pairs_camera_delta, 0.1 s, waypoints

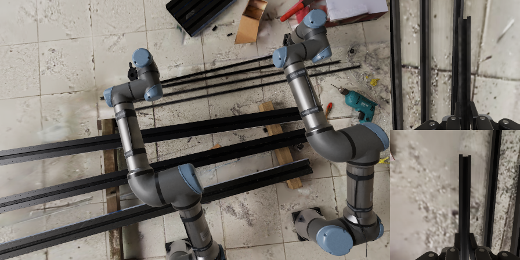R 468 -402 1185, 0 9 100, 24 97 -9, 14. L -199 -243 1171, 1 10 99, -23 -97 10, 14. Camera 1198, 0 -9 -100

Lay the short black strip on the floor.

R: position x=-1 y=-2 z=+7 rotation rx=+0.0 ry=+0.1 rz=+1.1 grip=-14 | L: position x=-5 y=-17 z=+8 rotation rx=+0.3 ry=-0.3 rz=+0.9 grip=-14
